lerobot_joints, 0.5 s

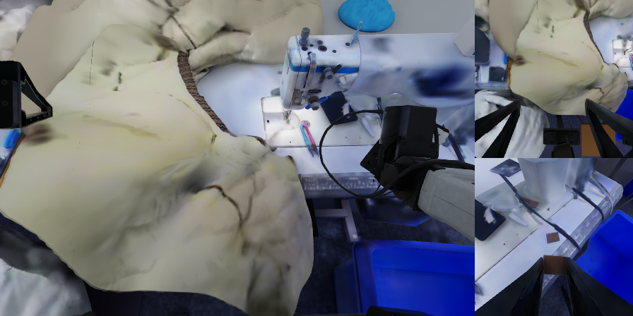R joints -7 81 37 -10 27 29, 315 -347 71, 46 -52 -72, -72 -70 4, 35. L joints 13 77 99 -85 5 10, 272 278 311, 48 1 -88, 2 -100 0, 98. Camera 62 -7 546, 50 -1 -87, -2 -100 0
{"right_j1.pos": -7.3, "right_j2.pos": 80.7, "right_j3.pos": 36.7, "right_j4.pos": -10.1, "right_j5.pos": 27.3, "right_j6.pos": 28.6, "right_grip.pos": 36, "left_j1.pos": 13.3, "left_j2.pos": 76.7, "left_j3.pos": 99.2, "left_j4.pos": -84.5, "left_j5.pos": 5.4, "left_j6.pos": 10.5, "left_grip.pos": 100}

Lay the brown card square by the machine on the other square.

{"right_j1.pos": -11.6, "right_j2.pos": 85.0, "right_j3.pos": 37.3, "right_j4.pos": -6.4, "right_j5.pos": 20.5, "right_j6.pos": 24.8, "right_grip.pos": 32, "left_j1.pos": 13.3, "left_j2.pos": 76.7, "left_j3.pos": 99.2, "left_j4.pos": -84.5, "left_j5.pos": 5.4, "left_j6.pos": 10.5, "left_grip.pos": 100}
